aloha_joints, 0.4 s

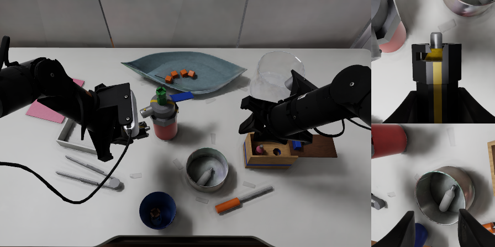R joints 8 82 -49 35 51 2, 271 -159 181, 15 51 -85, -19 -83 -53, 34. L joints -22 95 -58 -29 49 74, 275 101 157, 5 -42 -90, -98 -20 4, 28. Camera 0 -28 706, 48 0 -88, 1 -100 0
[-0.386, 1.655, -1.004, -0.513, 0.850, 1.284, 0.28, 0.135, 1.439, -0.862, 0.616, 0.894, 0.037, 0.34]

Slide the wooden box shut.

[-0.357, 1.667, -0.970, -0.224, 0.771, 0.835, 0.18, 0.087, 1.390, -0.689, -0.085, 0.610, 0.164, 0.34]
